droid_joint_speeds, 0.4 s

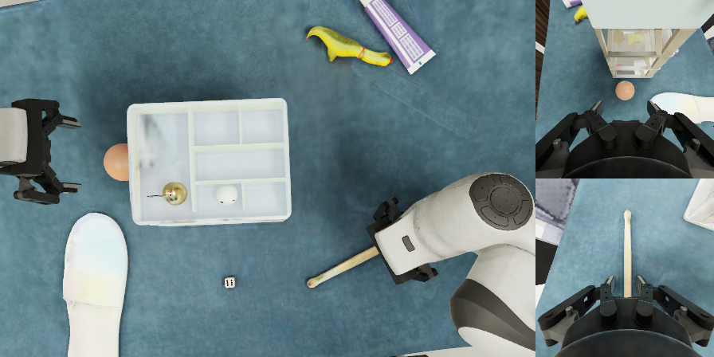R joints -91 62 71 -153 -74 128 -108, 330 -194 21, -16 22 -96, 93 36 -7, 44. L joints -19 18 32 -125 -44 123 92, 517 280 127, -3 -45 -89, -100 6 1, 85. Camera 375 2 998, 9 -1 -100, -10 -99 0

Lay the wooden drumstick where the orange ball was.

[0.01, -0.03, -0.01, 0.00, 0.01, 0.03, 0.00, 0.48, 0.00, 0.00, 0.00, 0.00, 0.00, 0.00, 0.00, 0.00]
